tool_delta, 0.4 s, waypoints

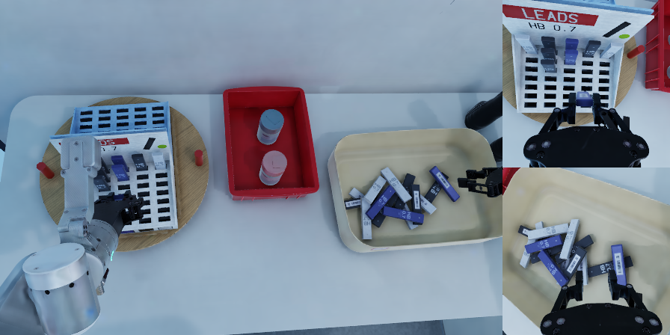R 512 748 279, -54 78 32, 76 29 58, 31. L -149 672 195, 1 78 63, 98 -11 13, 19. Camera 868, 9 93 36, 100 -10 0

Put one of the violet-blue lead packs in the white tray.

R489519513487489488501 L520489527507491506488
